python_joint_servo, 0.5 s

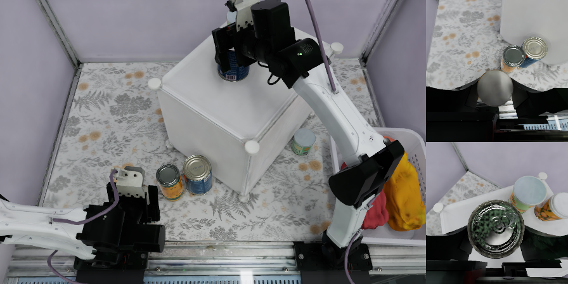R joints 32 105 121 -42 0 0, 427 -30 369, 76 49 -43, 54 -84 0, 85. L joints -95 45 36 -78 -61 -86, 127 207 150, 88 -7 -47, -8 -100 -1, 66. Camera -178 4 945, 51 2 -86, 1 -100 -2
right.servo_j([0.555, 1.839, 2.107, -0.735, -0.008, 0.001])
right.gripper.move(0.085)
left.servo_j([-1.653, 0.783, 0.626, -1.365, -1.059, -1.509])
left.gripper.move(0.066)

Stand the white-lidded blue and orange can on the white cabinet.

right.servo_j([0.554, 1.847, 2.070, -0.799, -0.007, -0.001])
right.gripper.move(0.086)
left.servo_j([-1.395, 0.943, 1.227, -1.342, -0.796, -0.828])
left.gripper.move(0.025)
